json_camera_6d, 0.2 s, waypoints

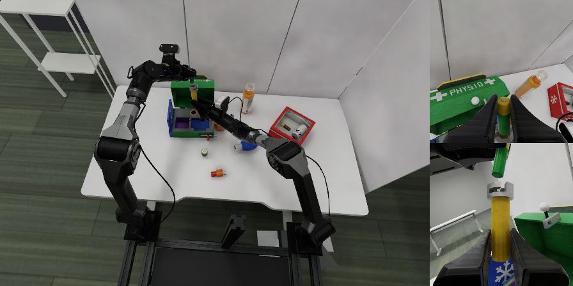R -75 -169 944, -83 -55 8, 43 -55 72, 21. L -92 -268 875, 53 -27 80, 84 23 -49, 14. Camera 961, 2 -48 -88
{"right": {"position": [-0.075, -0.169, 0.944], "rotation": [0.355, -0.630, -0.691, 0.430, -0.546, 0.719], "gripper": 0.021}, "left": {"position": [-0.092, -0.268, 0.875], "rotation": [0.052, -0.937, -0.346, 0.845, 0.226, -0.485], "gripper": 0.014}}

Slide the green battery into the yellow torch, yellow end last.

{"right": {"position": [-0.075, -0.169, 0.944], "rotation": [0.355, -0.630, -0.690, 0.431, -0.545, 0.719], "gripper": 0.000}, "left": {"position": [-0.092, -0.267, 0.881], "rotation": [0.053, -0.942, -0.331, 0.847, 0.218, -0.485], "gripper": 0.000}}
